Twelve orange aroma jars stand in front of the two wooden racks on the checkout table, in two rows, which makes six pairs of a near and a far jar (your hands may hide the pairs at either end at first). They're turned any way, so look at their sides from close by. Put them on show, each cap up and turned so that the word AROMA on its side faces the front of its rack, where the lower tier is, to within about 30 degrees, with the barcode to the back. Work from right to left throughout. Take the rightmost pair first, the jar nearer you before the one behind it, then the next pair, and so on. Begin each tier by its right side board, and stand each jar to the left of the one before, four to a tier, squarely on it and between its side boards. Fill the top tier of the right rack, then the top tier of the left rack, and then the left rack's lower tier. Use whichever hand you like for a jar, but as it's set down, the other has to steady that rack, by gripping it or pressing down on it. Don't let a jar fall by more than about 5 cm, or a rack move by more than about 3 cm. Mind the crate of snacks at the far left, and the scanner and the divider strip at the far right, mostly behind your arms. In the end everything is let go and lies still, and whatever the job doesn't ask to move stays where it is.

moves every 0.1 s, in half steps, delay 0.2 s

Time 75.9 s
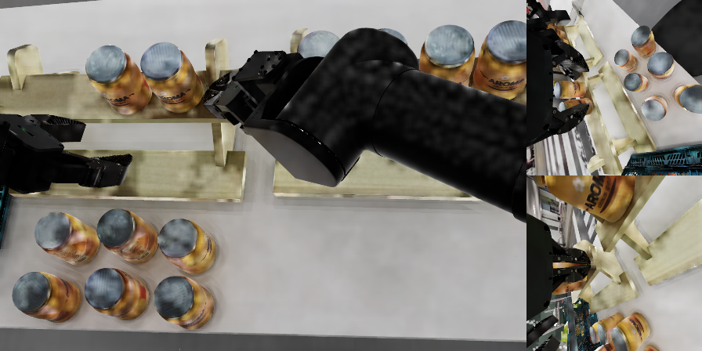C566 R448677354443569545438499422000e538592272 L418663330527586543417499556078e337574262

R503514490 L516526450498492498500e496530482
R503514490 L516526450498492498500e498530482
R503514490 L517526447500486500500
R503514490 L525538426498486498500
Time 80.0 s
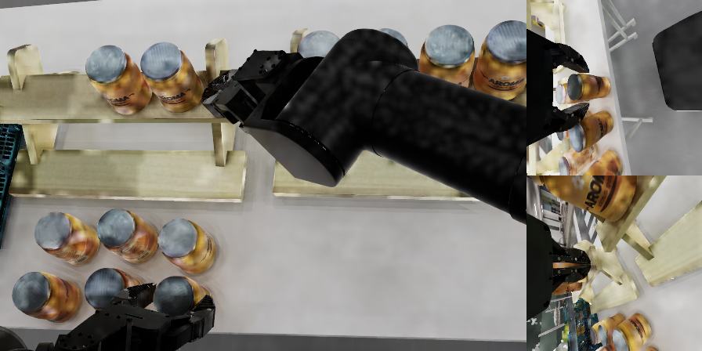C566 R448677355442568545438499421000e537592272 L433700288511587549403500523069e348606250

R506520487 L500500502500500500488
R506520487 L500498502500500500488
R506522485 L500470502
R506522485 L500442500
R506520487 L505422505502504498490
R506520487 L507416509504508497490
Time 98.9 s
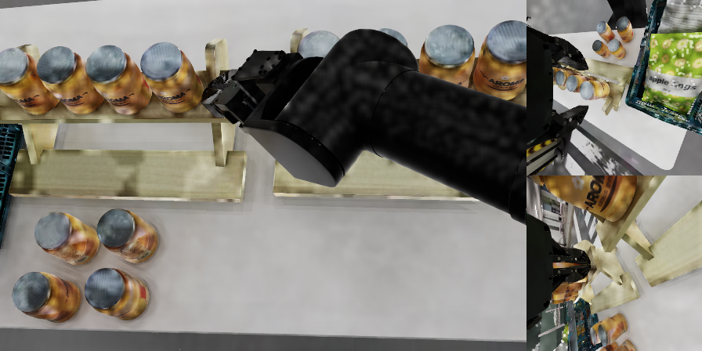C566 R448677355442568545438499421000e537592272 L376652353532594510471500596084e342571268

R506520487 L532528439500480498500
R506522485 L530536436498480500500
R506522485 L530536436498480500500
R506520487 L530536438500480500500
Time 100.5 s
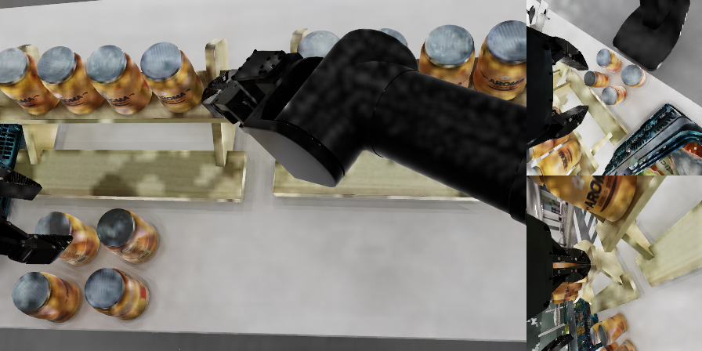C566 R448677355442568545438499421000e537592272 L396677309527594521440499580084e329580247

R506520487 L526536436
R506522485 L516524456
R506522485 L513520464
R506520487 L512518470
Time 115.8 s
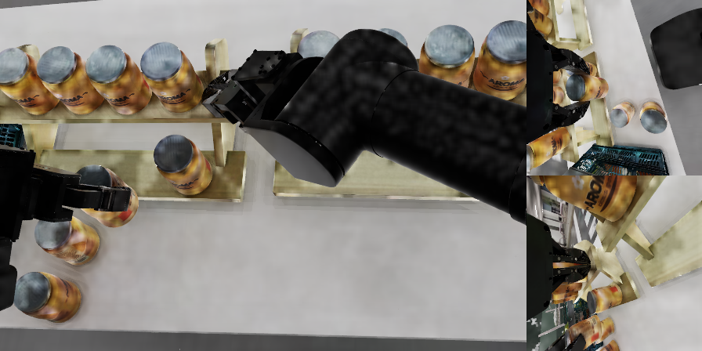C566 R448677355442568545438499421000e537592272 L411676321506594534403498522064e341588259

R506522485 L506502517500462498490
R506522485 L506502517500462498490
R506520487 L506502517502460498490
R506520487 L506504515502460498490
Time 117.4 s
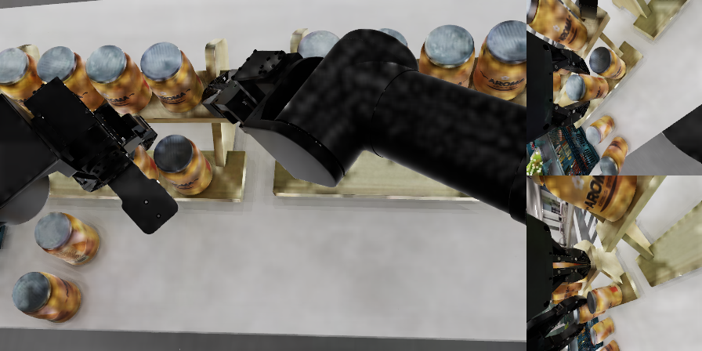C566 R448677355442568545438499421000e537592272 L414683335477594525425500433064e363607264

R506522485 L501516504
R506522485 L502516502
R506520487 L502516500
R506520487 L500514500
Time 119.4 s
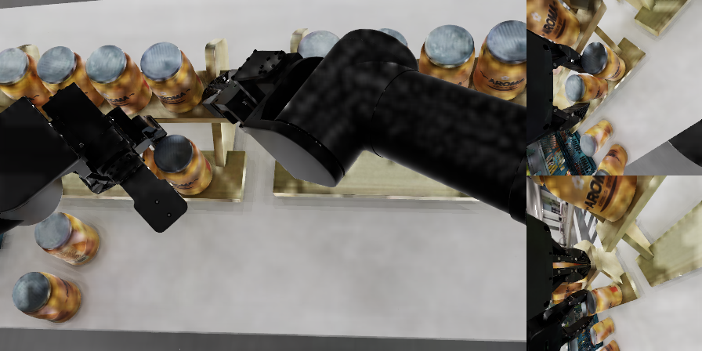C566 R448677355442568545438499421000e537592272 L414689336477594526425500433073e365608264

R506522485 L505476493500500500512
R506522485 L512450486500500500512
R506520487 L509440479500488498510
R506520487 L503438473499474496500
R506522485 L489460461497466494500
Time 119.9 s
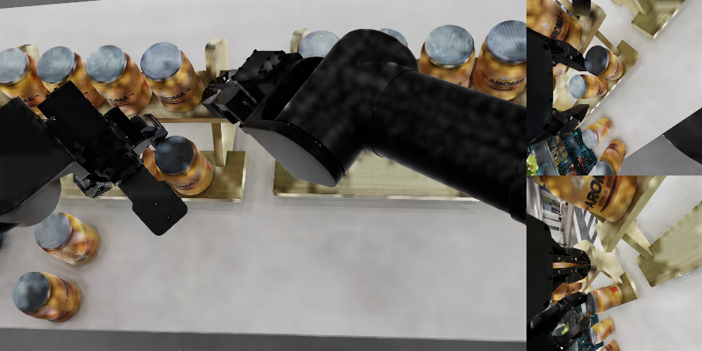C566 R448677355442568545438499421000e537592272 L415682333476594524428499431083e364608263

R506522485 L475480451497464494500
R506520487 L465500448497464496500e480502484
R506520487 L466508452497464494500e480498486
R506522485 L464514456497464496500
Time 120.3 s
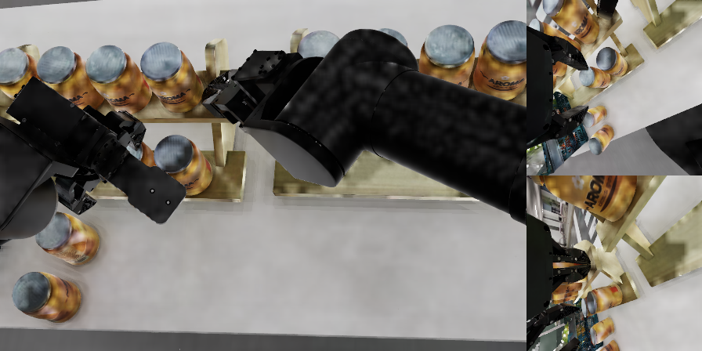C566 R448677355442568545438499421000e537592272 L411677325474595517445500416085e362609261

R506522485 L464516458497462496500
R506520487 L466518456497462494500
R506520487 L465516460499462494500e482496488
R506522485 L465516460499464494500e481492494
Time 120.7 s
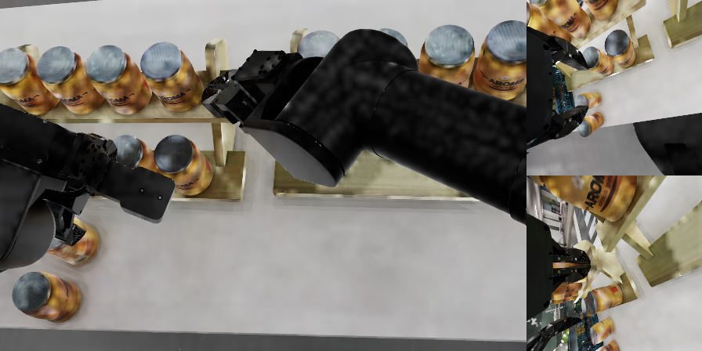C566 R448677355442568545438499421000e537592272 L404679317474596508469500405085e359610258

R506522487 L463514462499466496500
R506520487 L465516460499464496500
R506520487 L464518456499462496500
R506522487 L462518457499462494500e482494488
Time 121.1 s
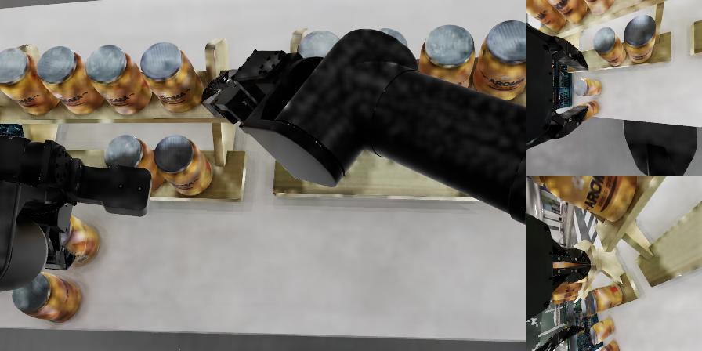C566 R448677355442568545438499421000e537592272 L396683307476597501499500400085e356610254

R506522485 L462518457499462496500e480494486
R506520487 L462516459499466496500
R506520487 L467516460499470496500
R506522485 L472512469502476498500
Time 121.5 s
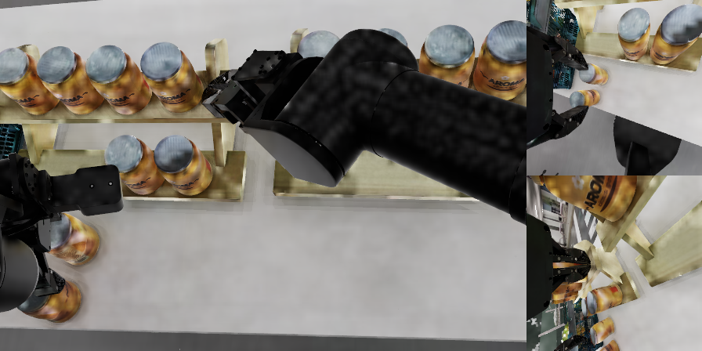C566 R448677355442568545438499421000e537592272 L389686299481598495525500403085e353610251

R506522485 L479510479502484498500
R506520487 L481508480500488498500
R506520487 L482506482500490498500e489502481
R506522485 L486506486500492500500
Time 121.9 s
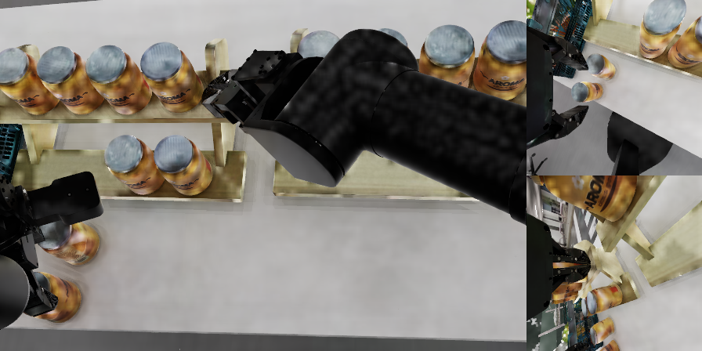C566 R448677355442568545438499421000e537592272 L384689293483598493538500408085e350611246

R506522485 L488504487500494500500
R506520487 L488506487500494500500
R506520487 L489506489500494498500
R506522485 L489504489500492498500
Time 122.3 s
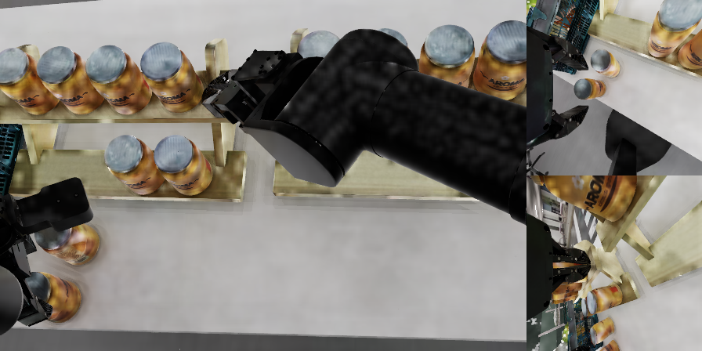C566 R448677355442568545438499421000e537592272 L382690291484598492542500409085e349612244

R506522485 L489502493
R506520487 L494502497
R506520487
R506522485
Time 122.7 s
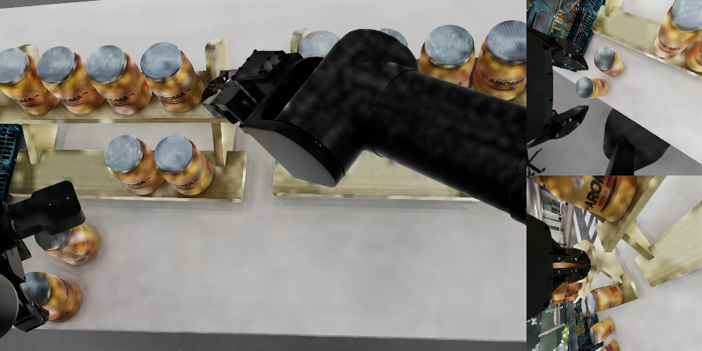C566 R448677355442568545438499421000e537592272 L381690289485598492545500411085e349613241

R506522485
R506520487
R506520487
R506522485
R506522485
R506520485 L498514498
R506520487 L494528499
R506522485 L493540495
R506522487 L493546493
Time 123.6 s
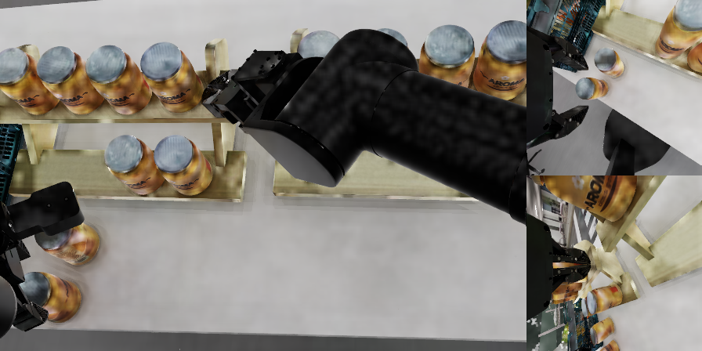C566 R448677355442568545438499422000e537592272 L380693290485599492545500411085e349614239

R506520487 L495536493
R506520487 L497524494
R506522487 L498512498500498500467
R506522485 L500506498500500500467
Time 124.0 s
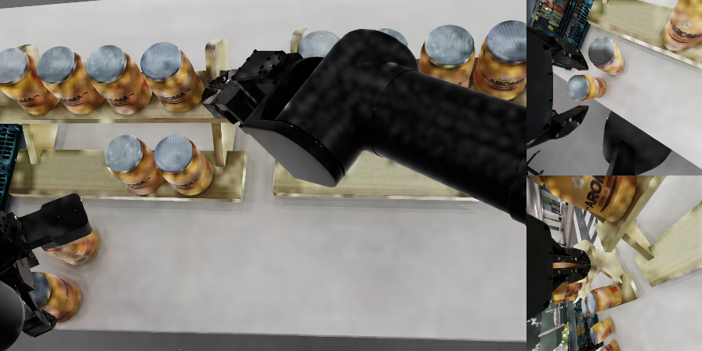C566 R448677355442568545438499421000e537592272 L379699289485599492545500411085e351617235

R506520487 L500502498500500500473
R506520487 L500500500500500500489
R506522485 L500500500500500500488
R506522485 L500502500500500500488
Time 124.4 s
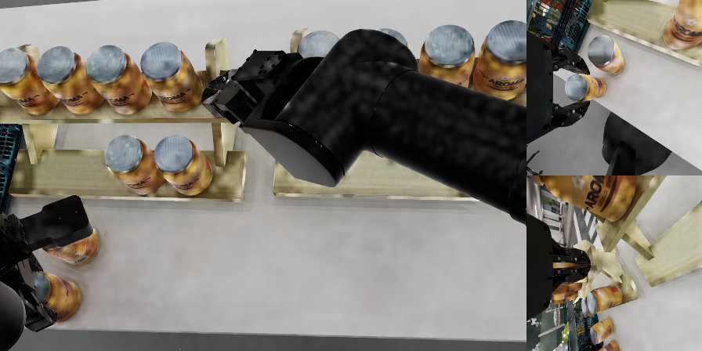C566 R448677355442568545438499421000e537592272 L378700289485599492545500411064e351617235

R506520487 L500478500
R506520487 L500454500
R506522485 L501442506502512500490
R506522485 L501446510502526500490
R506520487 L501452506502536500490
R506520487 L501452508502538500490
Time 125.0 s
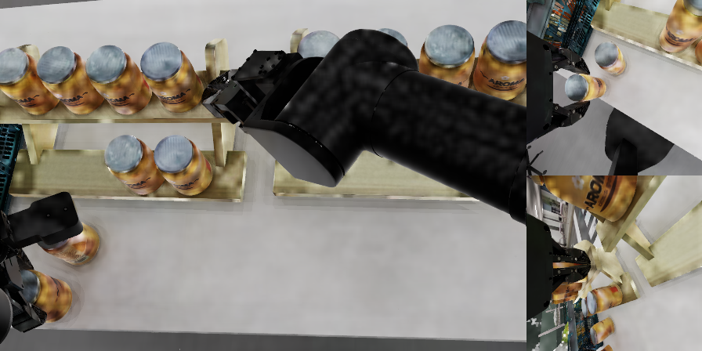C566 R448677355442568545438499421000e537592272 L378693288485598492540499409064e347613236

R506522485 L503454508502540500490
R506522485 L503456510502540500490
R506520485 L504458512502540500490
R506520487 L504456516502540500490
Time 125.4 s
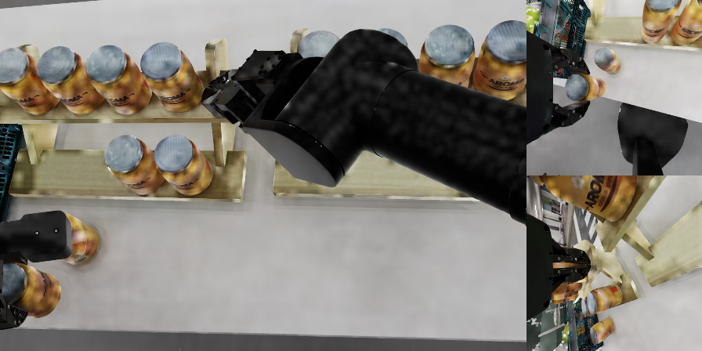C566 R448677355442568545438499421000e537592272 L379684289483598497514499401064e340606236

R506522485 L505458520502540500490e469450512
R506522487 L505460522502540500490e472450514
R506520487 L505462526502540502490
R506520487 L508468527502540500490
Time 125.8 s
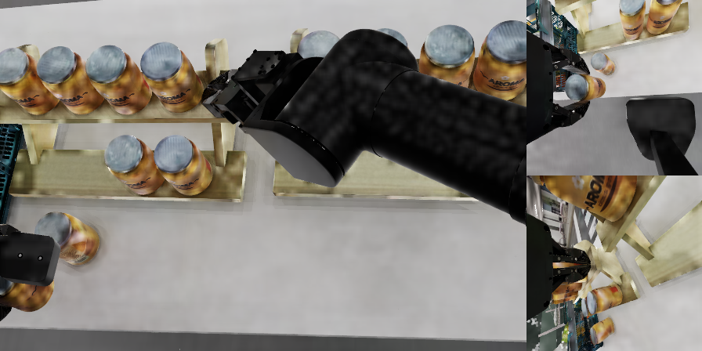C566 R448677355442568545438499422000e537592272 L380677291483599501485499401064e334598236

R506522485 L508472531502538500490
R506522485 L505474538504538499490
R506520487 L507480539504538499490
R506520487 L503486540502538502490
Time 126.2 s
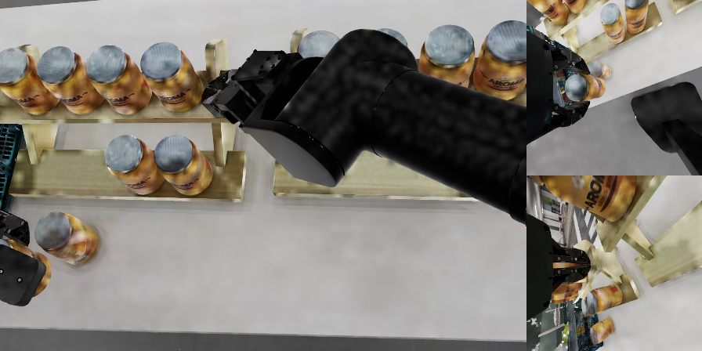C566 R448677355442568545438499422000e537592272 L383671296485599507454499411064e330591237

R506522485 L507490541502538502490
R506522485 L505492542502538502490
R506520485 L505498540502538500490
R506520487 L505500540502538500490
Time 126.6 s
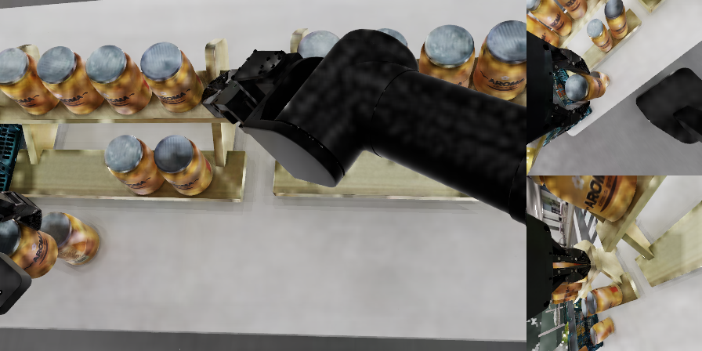C566 R448677355442568545438499422000e537592272 L384670302487599510433499425064e329588239

R506522485 L505502538502538502490
R506522487 L507502539502538502490
R506520487 L507502539502538500490
R506520487 L507500539502538500490
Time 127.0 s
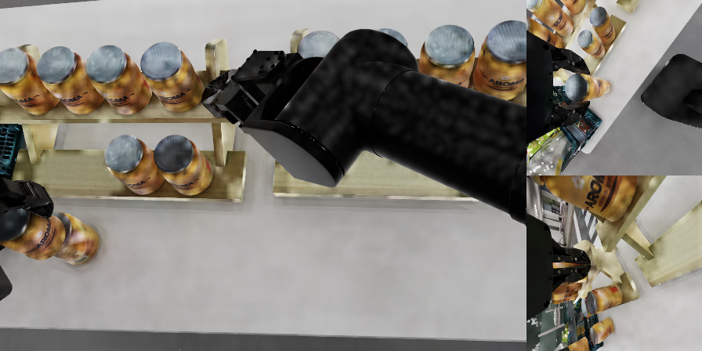C566 R448677355442568545438499422000e537592272 L387671308491599514415500447064e330587242

R506522485 L507500539502538502490
R506522485 L509502539500538502490
R506520485 L507502539500538500490
R506520487 L505502542502536500490
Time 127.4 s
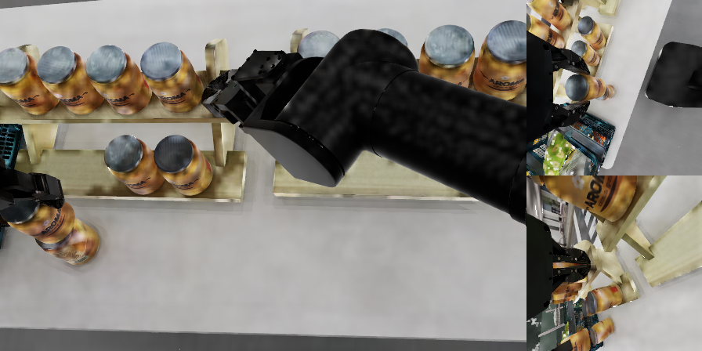C566 R448677355442568545438499422000e537592272 L389672314495599516403500474064e333587248

R506522485 L505502542502536502490
R506522485 L509502541502538502490
R506520487 L509502541502538500490
R506520487 L507504541500538500490
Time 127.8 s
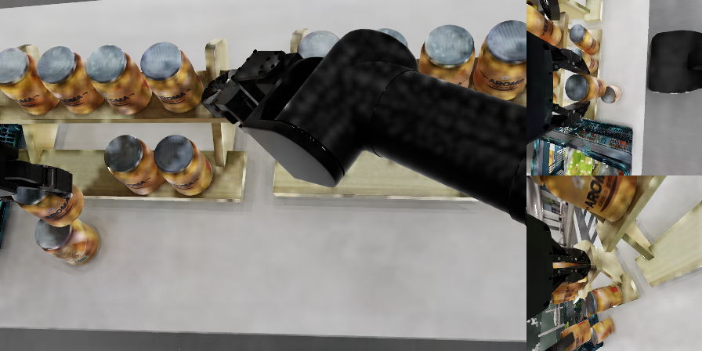C566 R448677355442568545438499422000e537592272 L392674321501599517400500506064e338587256

R506522487 L509506541500538502490
R506522485 L511506541502538502490
R506520487 L511510539502538500490
R506520485 L509512537500538500490
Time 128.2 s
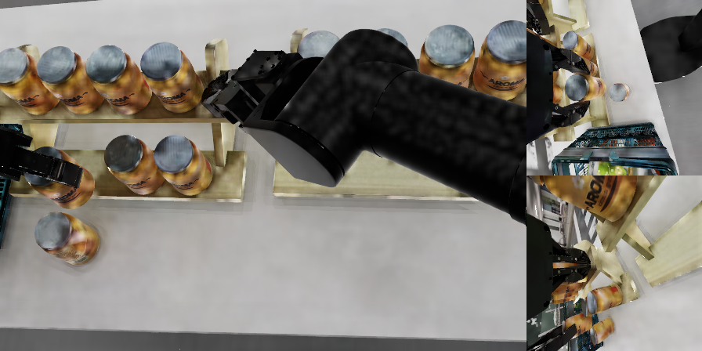C566 R448677355442568545438499422000e537592272 L394676328506599516406500534064e345587265

R506522485 L511518535500538500490
R506522485 L510522533500538500490
R506520485 L507526521500532502490
R506520487 L504526514500524502490
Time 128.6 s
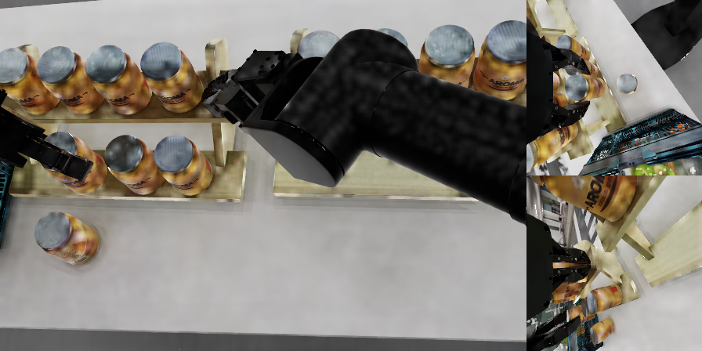C566 R448677355442568545438499422000e537592272 L397681335511598514419501559064e351585271

R506522485 L501520508500516502490
R506522485 L497516506502508502490
R506520487 L499514508
R506520487 L499514504
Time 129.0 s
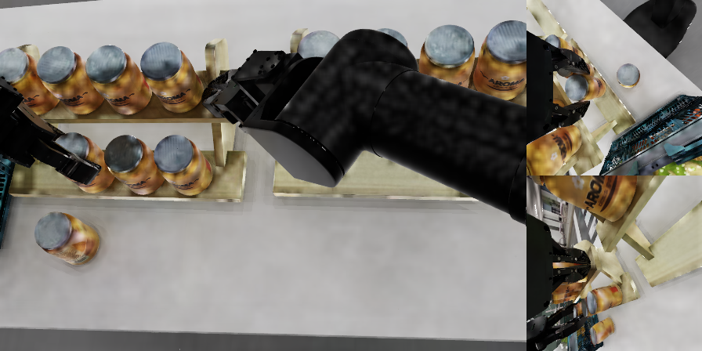C566 R448677355442568545438499422000e537592272 L397685336511599512427500569064e353584273

R506522487 L500514502
R506522485 L500514502
R506520485 L501514504
R506520485 L498510502
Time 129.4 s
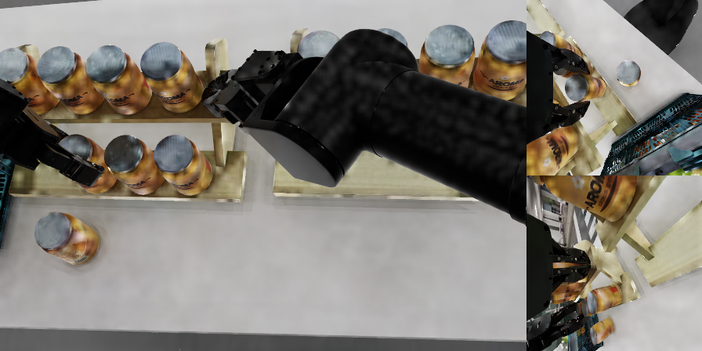C566 R448677355442568545438499422000e537592272 L397688336511599513427500569064e354585273

R506522485 L498504502
R506522485
R506520487
R506520487
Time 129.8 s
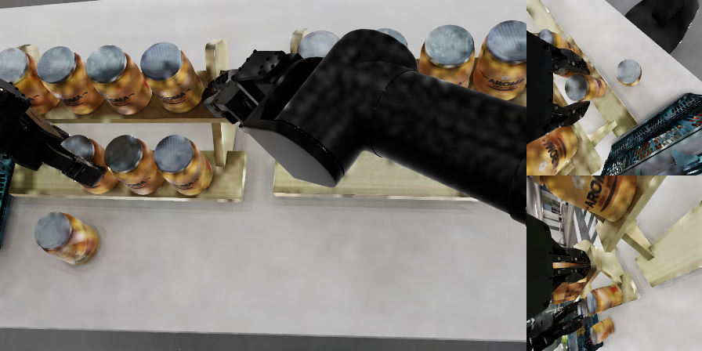C566 R448677355442568545438499422000e537592272 L397689337512598513427500569065e354585273

R506522485
R506522485
R506520487
R506520487
R506522487 L500502500500500500514
R506522485 L500502500500500500509
R506520485 L498502502500500500507
R506520485 L498502500
R506522485
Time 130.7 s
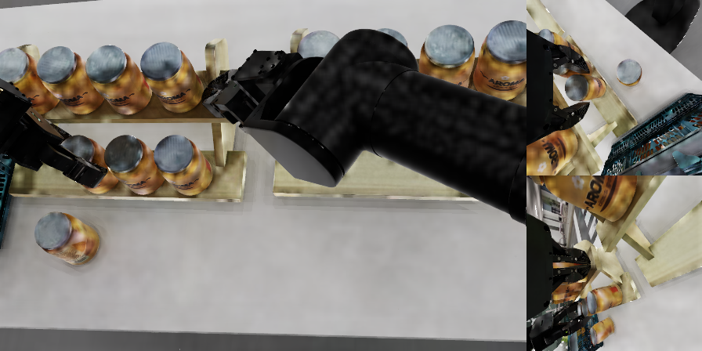C566 R448677355442568545438499422000e537592272 L397689337512598513427500569072e354585273

R506522485
R506520487
R506520487 L497474496500500500512
R506522485 L493450491500500500512
R506522485 L489446491502512500509
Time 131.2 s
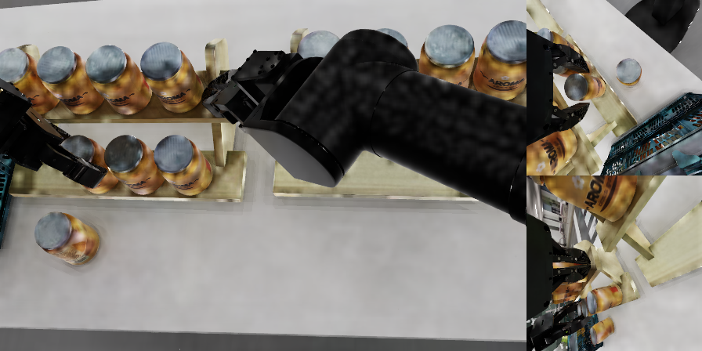C566 R448677355442568545438499422000e537592272 L397689335512599512427500569075e353584273

R506520487 L488458487502524500500
R506520487 L484474474500534500500
R506522485 L482478472500538500500
R506522485 L480484470500538502500
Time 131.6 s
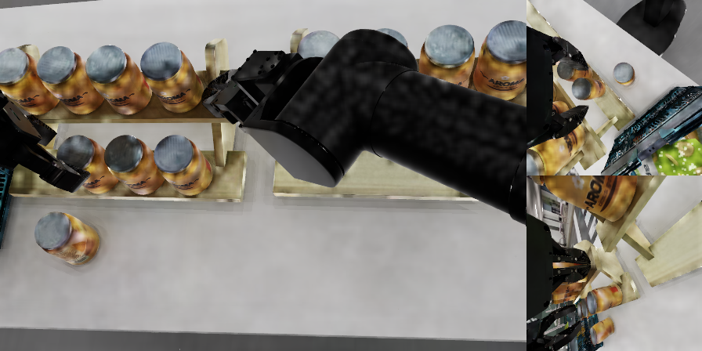C566 R448677355442568545438499422000e537592272 L394680332514598511438500578084e348579271

R506520487 L482488470500538500500
R506520487 L484494468500538500500
R506522485 L480496468500538502500
R506522485 L484496468500538500500
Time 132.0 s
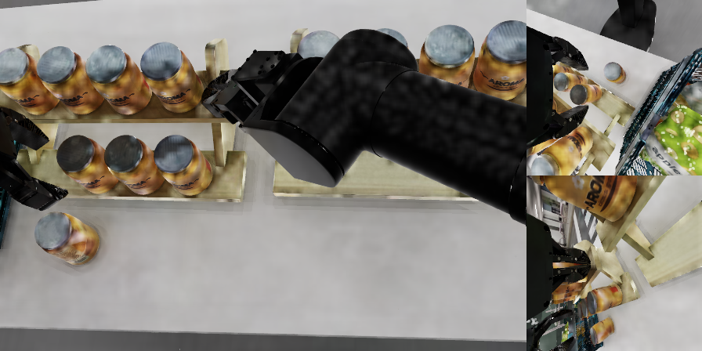C566 R448677355442568545438499422000e537592272 L390678327516598507461500592084e341573267

R506520487 L484498470500538500500
R506520487 L482502468500536500500
R506522485 L484502468500536500500
R506522485 L484506470498538500500
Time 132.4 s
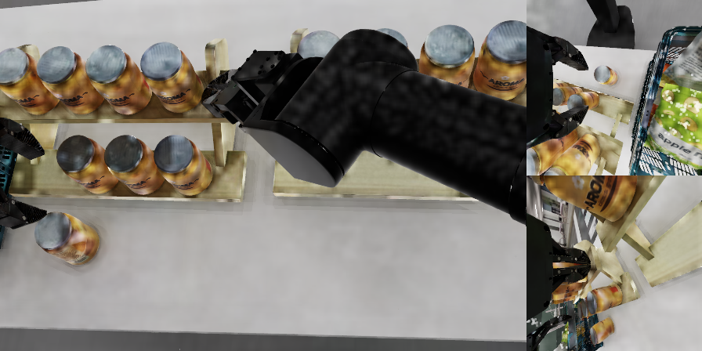C566 R448677355442568545438499422000e537592272 L388678321517598503485499599084e337570263

R506520487 L486510472498538500500
R506520487 L484518474500536500500
R506522485 L485522476500536500500
R506522485 L489528479500536500500
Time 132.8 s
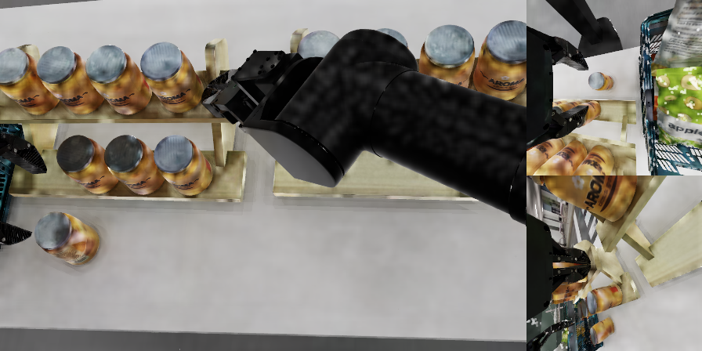C566 R448677355442568545438499422000e537592272 L385680315518598498516499599084e334569260

R506520487 L492530485500532502500
R506520487 L494524489498520502500
R506522485 L499520492498514500500
R506522485 L498518498500510500500e515488520
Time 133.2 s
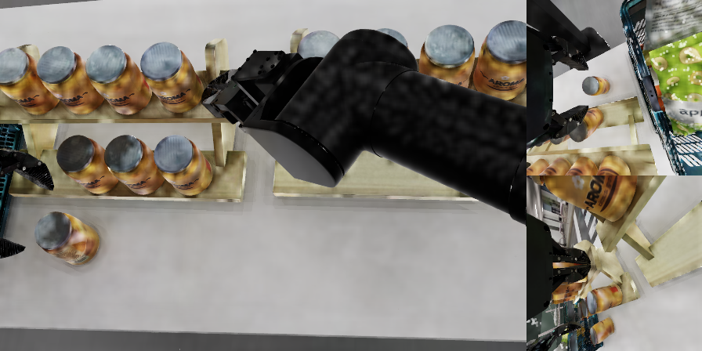C566 R448677355442568545438499422000e537592272 L384684312517598495536499593084e334569260

R506520487 L497518496500508500500e515484524
R506520487 L494514499500508502500
R506522485 L496514501500508502500
R506522485 L500514500500508502500
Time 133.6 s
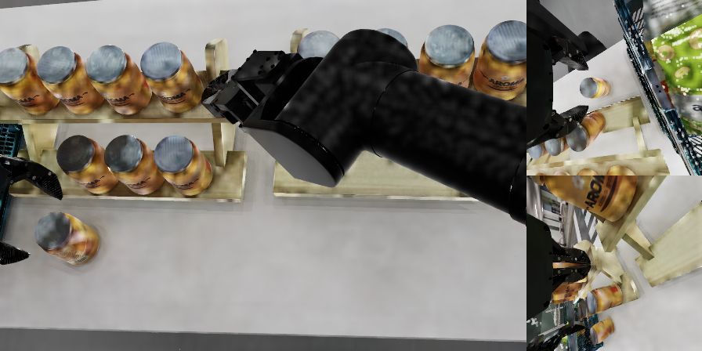C566 R448677355442568545438499422000e537592272 L384688311517598493543500590084e337568263

R506520487 L500512500500506500500
R506520487 L498508498e512488515
R506522485 L498504500e510486513
R506522485 L494498503
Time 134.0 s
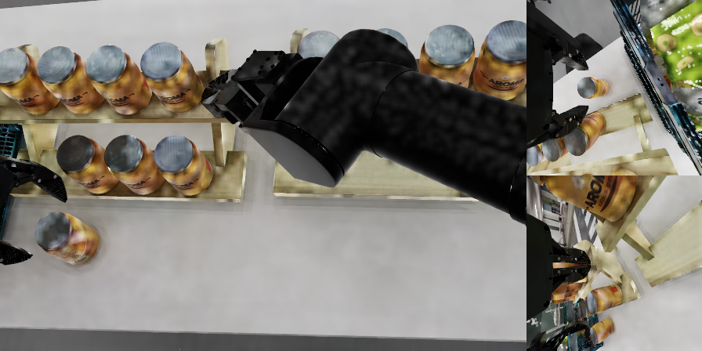C566 R448677355442568545438499422000e537592272 L384691310517598492546499589084e338568265

R506520487 L497498504
R506520487
R506522487
R506522485
R506520485
R506520485
R506522485
R506522485 L502514500
R506520487 L504528497
R506520487 L505542493
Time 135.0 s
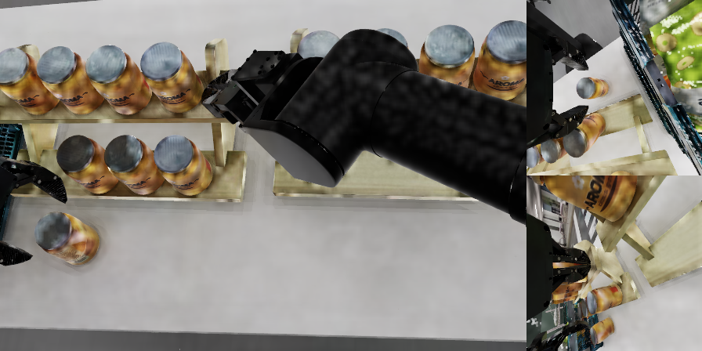C566 R448677355442568545438499422000e537592272 L384691311516598492547499588084e340567267

R506522485 L507548491e530514526
R506522485 L505538493e528506527
R506520487 L499524494
R506520487 L496510501500500502468
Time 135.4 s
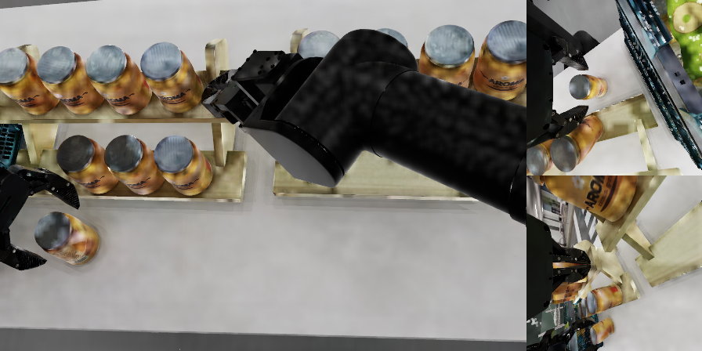C566 R448677355442568545438499422000e537592272 L386698310516598492547499588084e343570269

R506522485 L502504498500500500468
R506522485 L499504496498500500474
R506520487 L499504496498500500489
R506520487 L499502496500500500489
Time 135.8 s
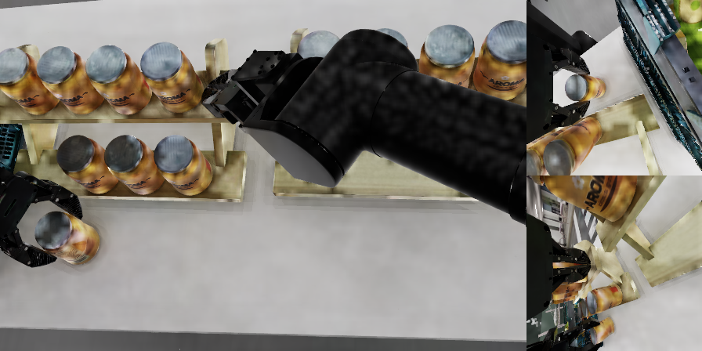C566 R448677355442568545438499422000e537592272 L385700310516598492547499588064e345570271

R506522485 L499502496500500500489
R506522485 L499480496
R506520487 L500456498
R506520487 L502448502500488500490
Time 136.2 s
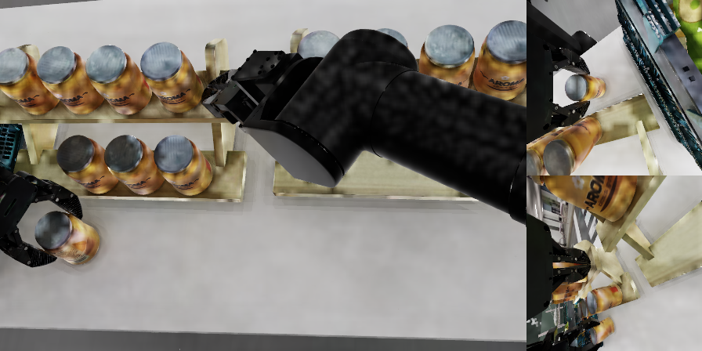C566 R448677355442568545438499422000e537592272 L385700310515598492547500588064e345570271

R506522485 L507452507502478500490e485464490
R506522485 L508460501502470498490e484470488
R506520487 L504460503502466500490
R506520487 L500464502500462500490
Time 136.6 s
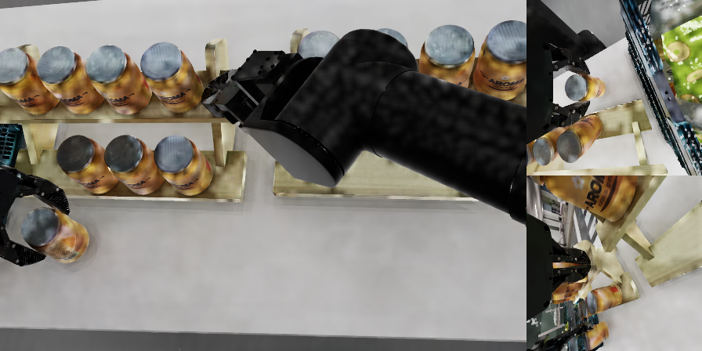C566 R448677355442568545438499422000e537592272 L385691310516599493537500593064e341564269

R506522485 L507462505502462498490
R506522485 L507462507502464498490
R506520487 L507464507502464498490
R506520487 L507466509502464498490
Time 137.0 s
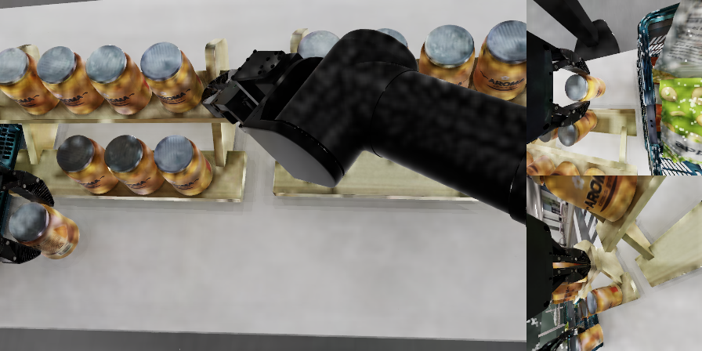C566 R448677355442568545438499422000e537592272 L384684310516599498507501600064e337561265

R506522485 L505466507502462500490
R506522485 L503466510502462500490
R506520487 L503466510502464498490
R506520487 L500466514502464498490
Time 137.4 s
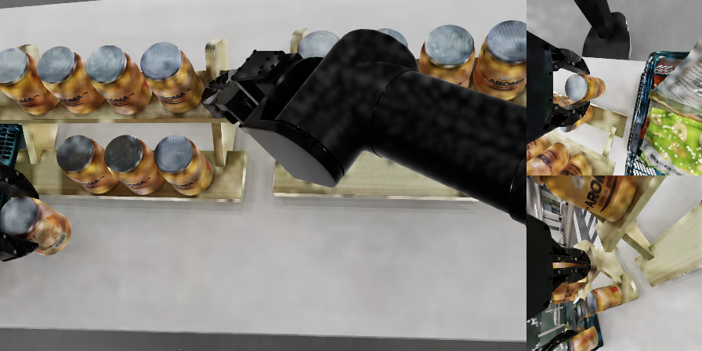C566 R448677355442568545438499422000e537592272 L384679310516599503478501598064e335560262

R506522485 L498468512502464500490
R506522485 L496470515502464500490
R506520487 L494474515502462500490
R506520487 L488480520502462500490
